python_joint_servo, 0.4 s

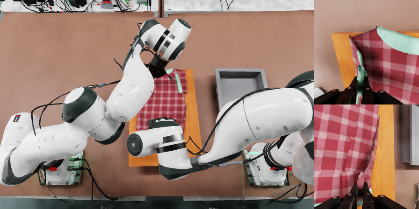R joints 69 19 21 -114 -19 105 93, 70 -53 148, 22 -44 -87, 7 -88 46, 12. L joints 90 -65 -115 -70 -40 76 -29, 388 78 145, -25 45 -86, -7 -89 -45, 12. Camera -89 22 1038, 35 1 -94, 0 -100 -1
right.servo_j([1.200, 0.325, 0.360, -1.998, -0.339, 1.824, 1.620])
right.gripper.move(0.012)
left.servo_j([1.574, -1.129, -2.005, -1.217, -0.701, 1.318, -0.508])
left.gripper.move(0.012)

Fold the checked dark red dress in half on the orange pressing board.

right.servo_j([1.197, 0.320, 0.362, -2.014, -0.340, 1.843, 1.623])
right.gripper.move(0.030)
left.servo_j([1.572, -1.124, -2.006, -1.229, -0.706, 1.323, -0.501])
left.gripper.move(0.029)
